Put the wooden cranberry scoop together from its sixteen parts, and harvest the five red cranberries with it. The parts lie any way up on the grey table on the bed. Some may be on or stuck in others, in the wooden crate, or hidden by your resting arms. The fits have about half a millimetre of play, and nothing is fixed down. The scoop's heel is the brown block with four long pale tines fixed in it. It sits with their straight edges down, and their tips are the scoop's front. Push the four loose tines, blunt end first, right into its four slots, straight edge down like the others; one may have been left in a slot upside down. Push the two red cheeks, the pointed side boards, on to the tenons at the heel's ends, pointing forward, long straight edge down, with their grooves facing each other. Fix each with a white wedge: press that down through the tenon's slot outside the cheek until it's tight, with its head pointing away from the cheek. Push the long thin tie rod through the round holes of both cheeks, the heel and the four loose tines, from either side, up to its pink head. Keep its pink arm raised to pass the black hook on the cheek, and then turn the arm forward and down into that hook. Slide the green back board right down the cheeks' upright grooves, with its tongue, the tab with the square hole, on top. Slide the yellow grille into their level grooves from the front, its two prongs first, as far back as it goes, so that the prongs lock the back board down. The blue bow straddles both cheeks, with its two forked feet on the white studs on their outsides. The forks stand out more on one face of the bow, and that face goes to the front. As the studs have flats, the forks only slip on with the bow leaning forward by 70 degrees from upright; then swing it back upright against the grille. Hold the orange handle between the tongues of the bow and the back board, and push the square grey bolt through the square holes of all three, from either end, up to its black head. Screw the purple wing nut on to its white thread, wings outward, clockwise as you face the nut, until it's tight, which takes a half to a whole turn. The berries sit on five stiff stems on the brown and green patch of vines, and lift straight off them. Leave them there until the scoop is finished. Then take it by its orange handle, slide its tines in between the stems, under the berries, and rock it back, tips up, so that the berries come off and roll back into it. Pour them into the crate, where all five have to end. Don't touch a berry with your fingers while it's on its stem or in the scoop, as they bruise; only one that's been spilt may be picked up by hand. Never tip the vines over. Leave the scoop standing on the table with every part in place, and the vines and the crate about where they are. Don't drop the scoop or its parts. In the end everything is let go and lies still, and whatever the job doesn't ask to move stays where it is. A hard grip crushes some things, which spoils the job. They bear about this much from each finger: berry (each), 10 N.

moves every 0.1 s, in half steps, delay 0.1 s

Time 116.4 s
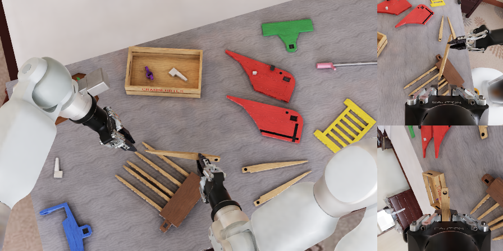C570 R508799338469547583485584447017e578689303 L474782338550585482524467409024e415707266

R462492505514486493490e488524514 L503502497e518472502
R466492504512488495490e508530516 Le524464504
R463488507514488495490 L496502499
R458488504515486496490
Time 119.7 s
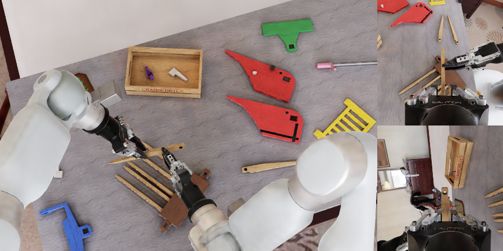C570 R490794340454530584505595468017e571697307 L480791336550585483522468408024e423698268

L503504497498500500476
L500502500500500500486
L500500500500500500494
L500500500500500500494
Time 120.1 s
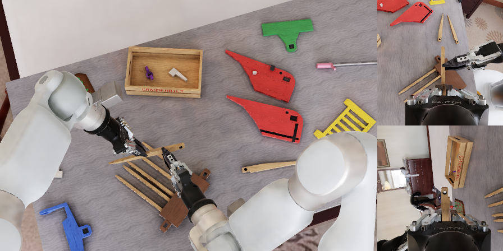C570 R490794340454530584505595469017e571697307 L481792336550585482522468408007e423698268

L500500500500500500494
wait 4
R500500500500500500514
R500500500500500500514
R500500500500500500511
hold
hold
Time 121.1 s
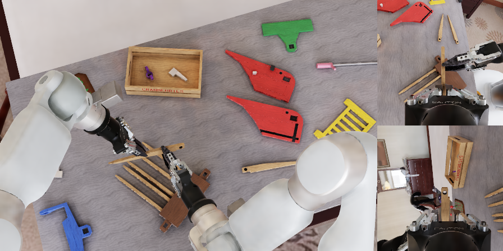C570 R490794340454530584505595469029e571697307 L481792336550585482522468408007e423698268

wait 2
R507496487
R512492476
R511496480
R508494485
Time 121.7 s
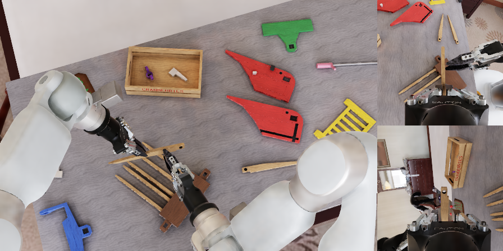C570 R491793337454530584505595469029e572697307 L481792336550585482522468408007e423698268

R510492486
R510492484
R510492486
R507494487
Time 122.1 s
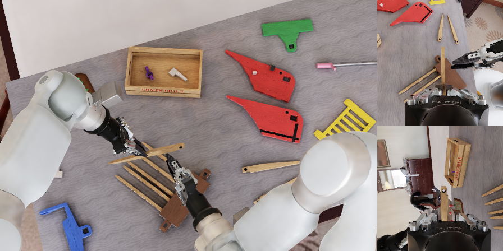C570 R493792335454530584505595469029e572697307 L481792336550585482522468408007e423698268

R507494487
R507494487
R506496491
R503496497
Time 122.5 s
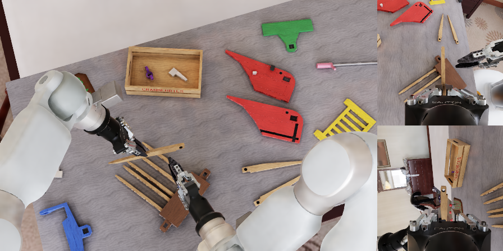C570 R494791332454530584505595469029e573696307 L481792336550585482522468408007e423699268

hold
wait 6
R503504495493494488500 L500506502505514497494
R505506487488488474500 L497512503509528496494
R507506489488486472500 L494528507511532497494
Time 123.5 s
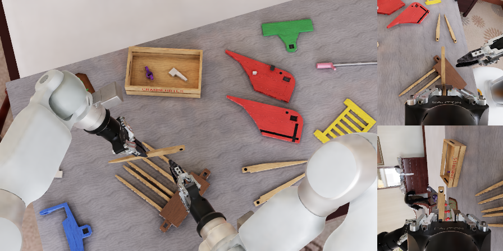C570 R495793330454540580515592463029e574690303 L480793335550584480511471405007e424701269

R507518489488484472500 L496538509514534495494
R509526490489486470500e477432451 L496548507512534495494
R507530489489486470500e468440453 L496550507512532495494
R502528490488484472500 L496552507512532495494e505550522
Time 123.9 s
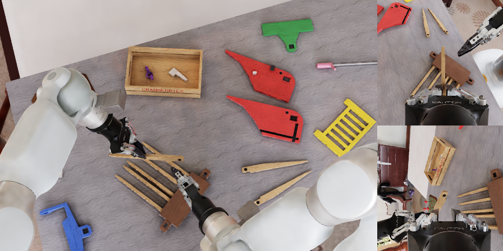C570 R497799326456558569539581457029e572677295 L479802337547585475485480403008e426708274

R508532494486486472500 L494554507511534497494
R508534494489486470500 L498556508512534495494
R505534495489486470500 L498558508512534495494
R504538493487486470500e488498497 L494562509512532495494
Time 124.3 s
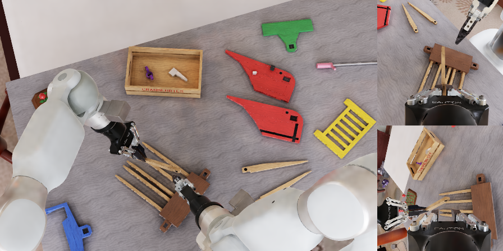C570 R499808323464574557560565454029e567670289 L477814338543585471460490409008e429717278

R503538495488484472500e496510509 L494566509514532495493
R500540492487486476471 L494568507511528497493
R502542492488488474471 L497570505509524496493
R501528496492492482482e497522522 L499552504505516497493e508550508
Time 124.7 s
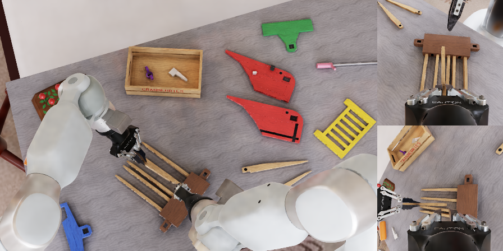C570 R500816320475585546576547455000e563671289 L476828339540587469440499420008e432727282

R503534497492490482500e505532532 L498552501e503552505
R503548488485488478500 L502558507
R497532495492492484500 L501542502
R499530504497494489500e497536530 L502516500
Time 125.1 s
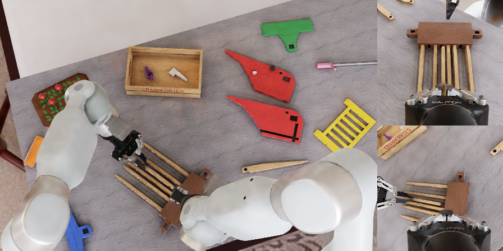C570 R501823319484591539584533458000e559676293 L476839339539586468438499421008e434735283

R502542499493494486500e507548541 L499500506
R499544496492496490500 L497498503
R494526499496496493500 L497498503
R500522500e514536528 Le491508496
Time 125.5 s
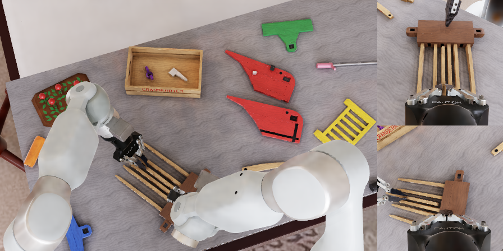C570 R502830318490593534588524460000e558682298 L476838339539586468438499421008e434736283

R499522506e529544534 Le491508496
R498524500
R496514499
R497512503
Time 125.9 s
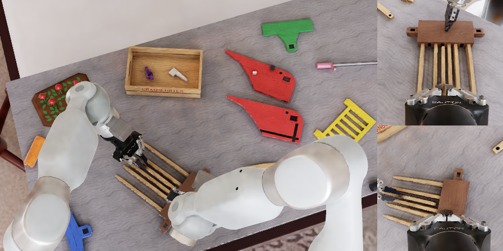C570 R502833319491594534589523460000e561688302 L476838340539586469438499421008e434737283

R499514504e518528519
R501516502e521534522
R498516500
R498510500
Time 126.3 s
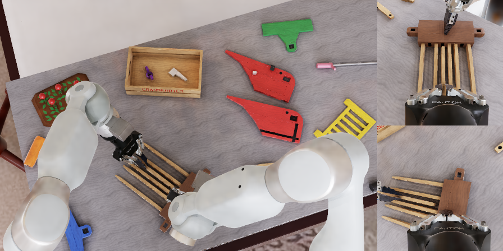C570 R501835320490593535589524460000e562692304 L476838340539587469438499421008e433737283

R503508497
R503508497
R503508497
R503508495
R505508495
R505506495
R503506495
R505506495
R505506495
R503506495
R505506495
R505506495
R505506495 L507504498503500505509
R505506495 L512508495504498507500
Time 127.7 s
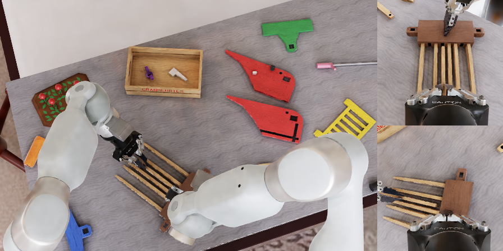C570 R501836320490593535588524460000e562692305 L476839340538588470439499421008e433737282

R505506495 L513504491
R505506495 L509502488
R505506495 L509500490
R505506495 L508500492
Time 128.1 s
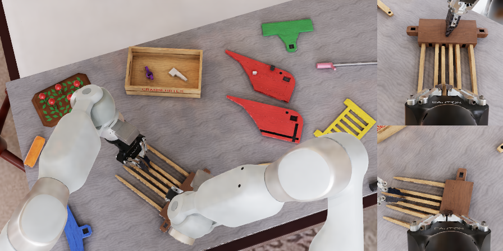C570 R501836320490593535588524460000e562692305 L478839338537588471439499420008e432734282

R503506495 L510500492
R503506495 L511500490
R505506495 L511498490e489502495
R505506495 L507498496e491506496
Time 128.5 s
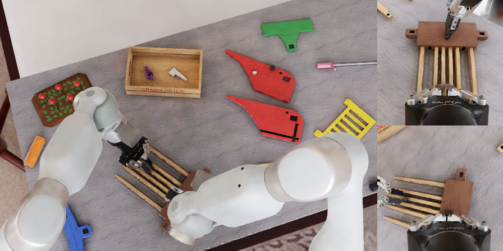C570 R501836320490593535588524460000e562692305 L480839337536589471439499421008e431734282

R505506495 L507500498
R505506495 L504500499
R505506495
R505506495
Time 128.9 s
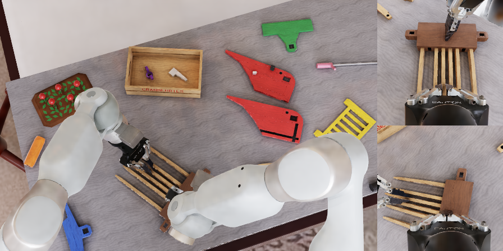C570 R501836320490593535588524460000e562692305 L480839337536588471439499421008e431734281

R505506495
R505506495
R503506495
R505506495
R505506495
R505506495
R505506495
R505506495
R505506495 L505500495
R503506495 L510500492
R505506495 L510500492
R505506495 L508500492
R505506495 L509500490
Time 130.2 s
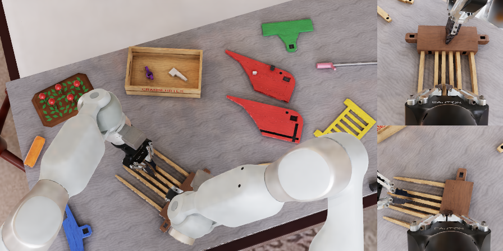C570 R501836320490593535588524460000e562692305 L482839336537588471439499421008e430734281

R505506495 L509500490
R505506495 L503502495
R505506495 L503502497
R505506495 L503502497
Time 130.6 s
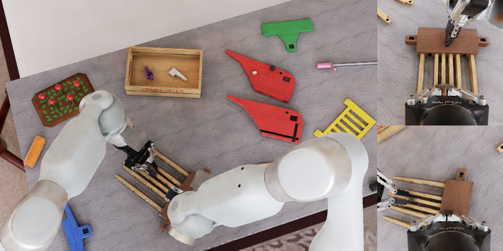C570 R501836320490593535588524460000e562692305 L483839335536588471439499421008e430733281

R505506495 L503502497
R503506495 L503502497
R505506495 L501502496
R505506495
R505506495
R505506495
R505506495
R505506495
R505506495
R505506495
R505506495 L502500500502500499514
R503506495 L502500500502500499507
R505506495 L495500503
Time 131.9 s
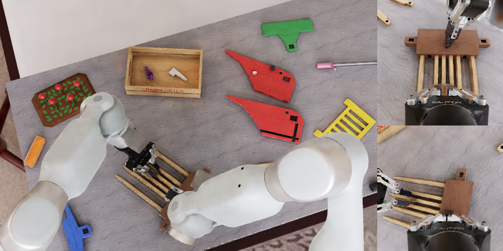C570 R501836320490593535588524460000e562692305 L485839334537588471439500421017e430733281

R505506495 L492498506
R505506495 L495498505
R505506495 L495500503
R507480489 L500500502
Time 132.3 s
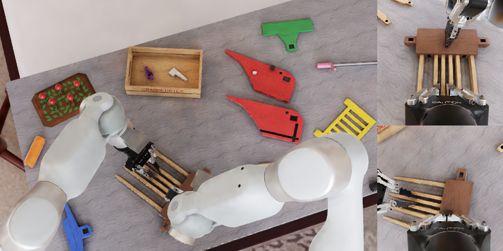C570 R501836320490593535588524460000e564691304 L484839334537588472439500421016e429733281

R508452483
R527446492496506501500
R549456500493514502500e574472483
R555468503494516501500e571480487
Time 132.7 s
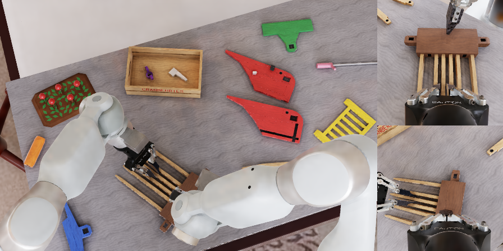C570 R507827318492595532587522455000e570686301 L484839334537588472439500421016e429733281

R557480504492516500500
R567488504489518502500
R573490505489520502500
R573492505490520500537
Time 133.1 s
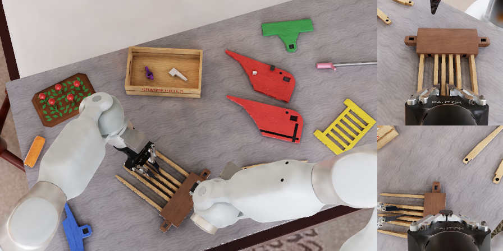C570 R520824318495597525580519443000e584683298 L484839334537588472439500421016e429733281

R571494505490520500537e549484477
R571496505487522501529e547486475
R572498507490522500511
R573500512490522500500
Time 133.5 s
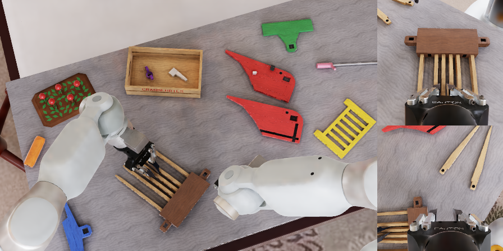C570 R535824318499598517570513430036e595682294 L484839334537588472439500421016e429733281

R572500509489520502500
R571502511490522500500
R568504508490520500500
R559504510492518500500
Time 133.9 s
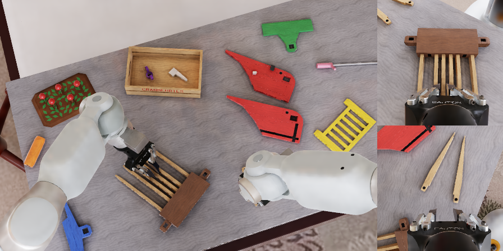C570 R549825318501600508560506420037e605683290 L484839334537588472439500421016e429733281

R545504509496514501500
R533508508496510501500
R530510505496508501500
R525510506498506500500
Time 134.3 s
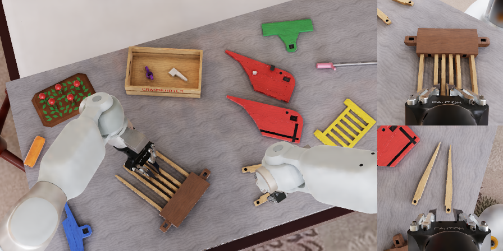C570 R557826319501600504553503415037e610684288 L484839334537588472439500421016e429733281

R522510503498506500500
R516508504
R516506504498504500500
R514506503498504500500
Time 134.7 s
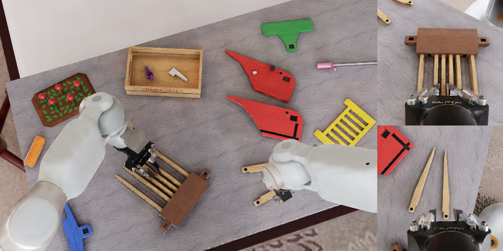C570 R561828320501600503550502414037e612685288 L484839334537588472439500421016e429733281

R516506504498504500500
R514508501498504500500
R510504502
R504502501
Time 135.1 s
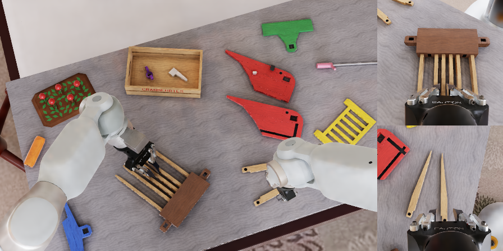C570 R563829320502600502548501412037e613686288 L484839334537588472439500421016e429733281

hold
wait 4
R501524504
R501550504
R502554499
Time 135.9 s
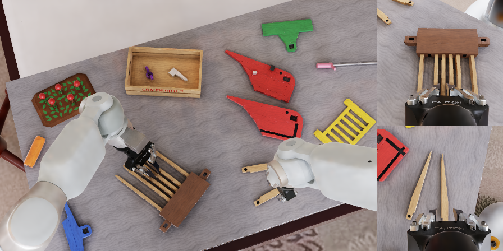C570 R563834321501600502548501412037e612688290 L484839334537588472439500421016e429733281

R500546498
R498532501
R500524500
R500512502500500500463
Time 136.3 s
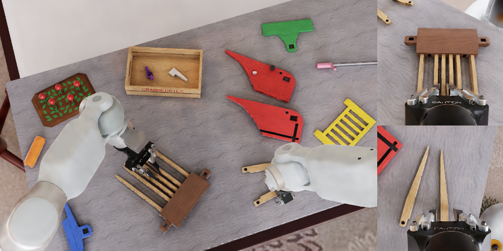C570 R563841320501600502548501412037e611693294 L484839334537588472439500421016e429733281

R500504500500500500463
R497500505502498500475
R497500503500498500484
R497500503500500500484
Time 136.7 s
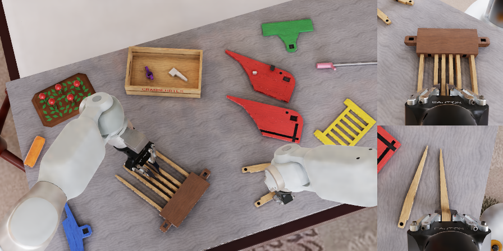C570 R563842320502600501548500412017e610694295 L484839334537588472439500421016e429733281

R497500503500500500484
R498486501
R500474500
R500448500
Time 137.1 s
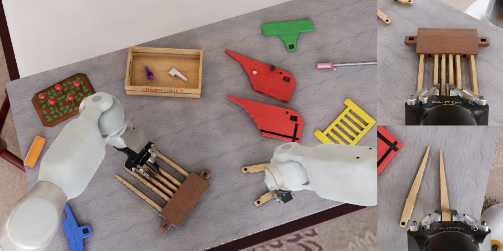C570 R563839321502600502548501412017e611692293 L484839334537588472439500421016e429733281

R500430498
R498452501
R498484500
R501500494
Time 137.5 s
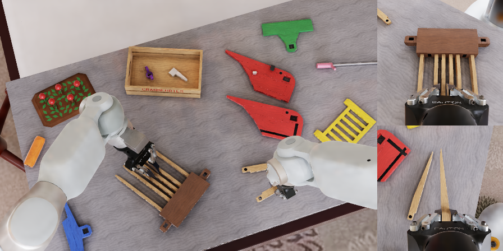C570 R563831321502600502548501412017e613687289 L484839334537588472439500421016e429733281

R501498496
R500498498
hold
hold
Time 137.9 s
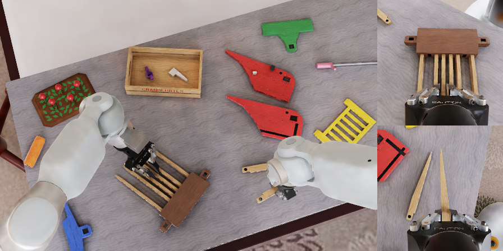C570 R563831321502600501548500412017e614687288 L484839334537588472439500421016e429732280

hold
R475478508501508513490 L488474507
R450456519502516525490 L477450517
R439452530505520530490 L473436524502490492500
R439458530505520530490 L474438521502482484500
R464476520502512517490 L480466507501488488500
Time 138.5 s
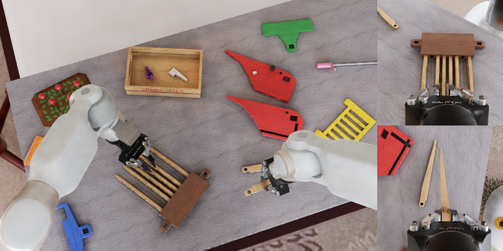C570 R552822324482598503534510407017e621689283 L479828338543586474444504417016e425729278

R462476520502512519490 L486474505500486484500
R446470526504518528490 L491468504500478475500
R441466529503520530490 L475466508502472474509
R440466528503520530490 L476468506500472473509
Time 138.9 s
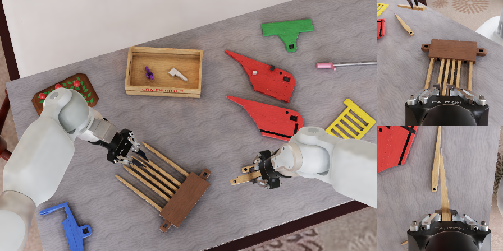C570 R542817329466594508521515403017e628694280 L476822339559579483457512410018e415729272

R440468528503520532490 L483468504500474473506
R440470525503520532490 L480472505500474473500
R440470525503520530490 L482472506500474473500
R439470522501520529490 L480472505502472474500
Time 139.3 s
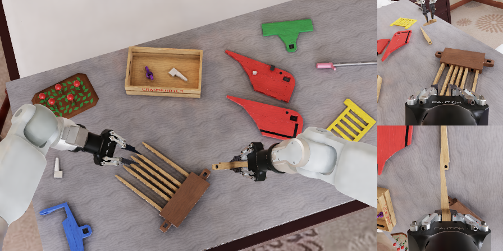C570 R529810335448584517502520402017e633700279 L472816341575566496478519404023e404732262

R439472522501520529490 L483472504503472472500
R441474523501518529490e513540505 L481472502501474471500
R441474521501518531490e510540509 L483474502500476473500
R441472523501520531490 L482472506500474473500
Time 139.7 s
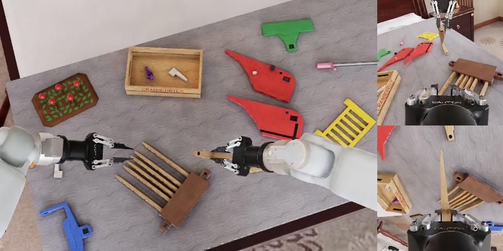C570 R516803341433569527482520404017e635706280 L469810342586550513502523403023e396736251

R439474520501520529490 L482474506500474473500e468534445
R439474520501520529490 L483476504500474473500e470536445
R438478518501518529490 L484472506501474471500
R438478518501518529490 L485472504503474472500
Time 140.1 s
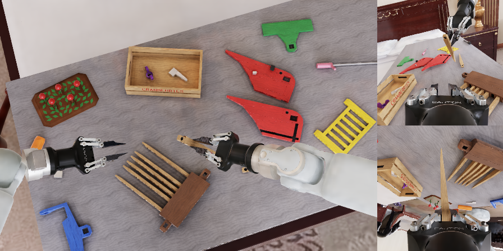C570 R504796347424552539463515408017e633712285 L466804344590532531525521405023e390741241

R438478516501518529490e477536536 L485476504502474474500
R438476516501518529490e472538538 L485476503500474473500
R438478518501518529490 L486474505500476473500
R436478517501518529490 L486476505500476473500e488532456
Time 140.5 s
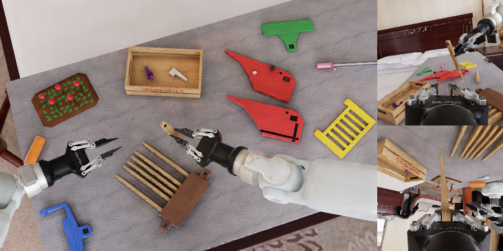C570 R492789352421534552447507415017e626719293 L463798346586514548546515413023e387745232

R438480520501518529490 L487476509500474473500e492536457
R438480520501518529490 L489474510501474471500
R461492509498510516490 L497484503502486484500
R464492506499508514490e477544519 L503490505501490488500
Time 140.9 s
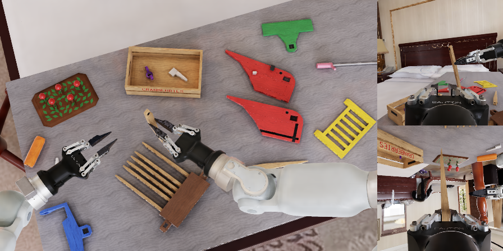C570 R481785355423520561437496422017e617726301 L461794348579500562562507422023e385750226

R463482518502512519490e472558520 L500482516502484484500
R458488510500510518490 L503486511500486484500e501526486
R478494507500506510490 L503494503500492490500e501524486
R481494503502504509490e488540505
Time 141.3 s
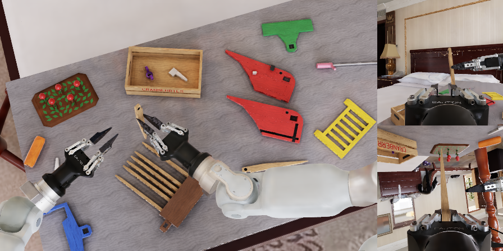C570 R475782358426511567433489427017e611734305 L462791351572492569569502428023e385753225

R481492510502506509490e489550503
R478496507500506508490
R482492506500506508490
R483494502500504508490
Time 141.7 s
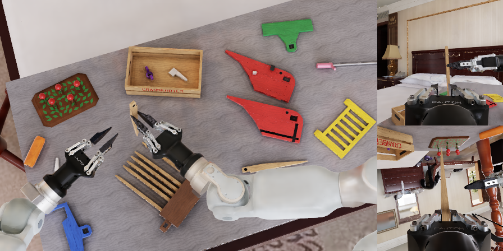C570 R472780360429506570430485430017e609741305 L462791351572492569569502428023e386754224

R485494504501504506490e495544497 Le502516490
R485496504501504506490e498552493 Le502518490
R488496507500504508490
R491498504
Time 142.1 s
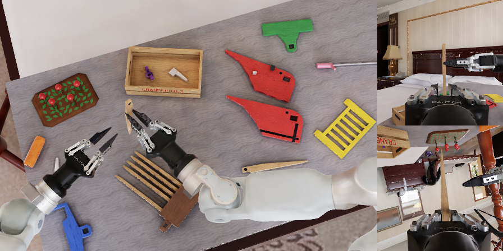C570 R469779361431502572429482432017e607747306 L461791350572492569570502428023e386756223

R496498501
hold
hold
hold
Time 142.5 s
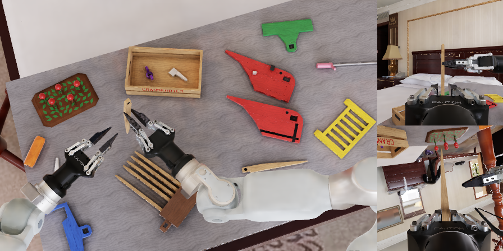C570 R469779361431502572429482432017e606748306 L462791351572492569569502428023e386756223

hold
hold
hold
L513496514
L523494522
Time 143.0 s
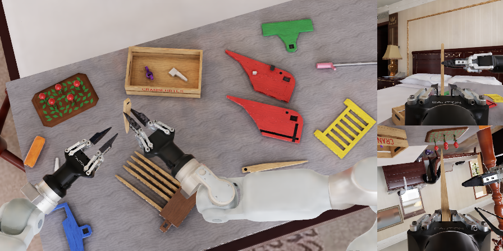C570 R469779361431501572429482432017e606748306 L462791351572492569570501428023e386756224

L525492525
L517494523
L512496519
L511496515500500502500e505516503
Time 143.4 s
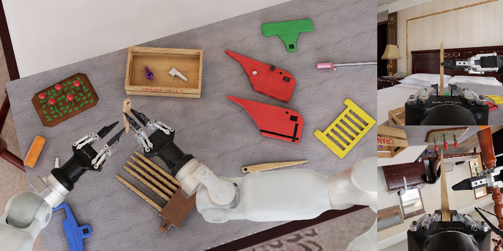C570 R469779361431501572429482432017e606748306 L467790355572492569569501428023e387757227

L509496515e506516501
L503494511
L505498512
L507502512
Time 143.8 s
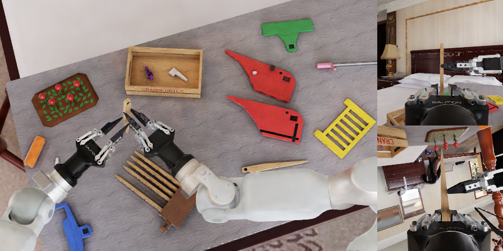C570 R469779361431501572429482432017e606748306 L469790357572493569569502428023e388759228

L509500513
L504498509500498500477
L499498506500498500477
L500498502500500500487
